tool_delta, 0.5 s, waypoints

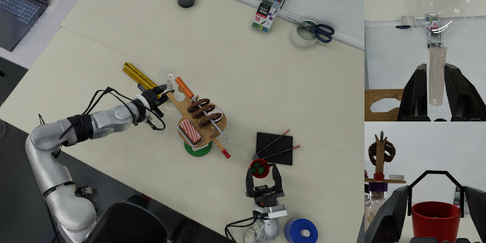R 206 770 131, -16 -54 83, 98 0 19, 59. L -40 785 366, 70 31 64, -68 3 73, 16. Camera 940, 0 95 32, 100 0 0

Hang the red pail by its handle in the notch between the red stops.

R502458514527502518494 L500499499500500500484
